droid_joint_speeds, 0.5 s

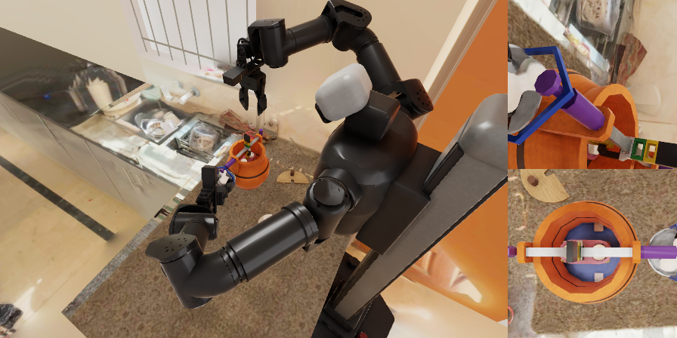R joints -127 -23 105 -97 -40 65 78, 465 -81 367, 0 -2 -100, 100 6 0, 55. L joints 83 106 48 -116 67 -8 -8, 443 131 159, 46 -76 -45, -85 -52 1, 41. Camera -93 565 987, 43 -50 -75, -76 -65 0

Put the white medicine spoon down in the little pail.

[0.00, 0.00, 0.00, 0.00, 0.00, 0.00, 0.00, 0.40, -0.05, 0.33, 0.04, 0.55, -0.07, -0.14, -0.89, 1.00]
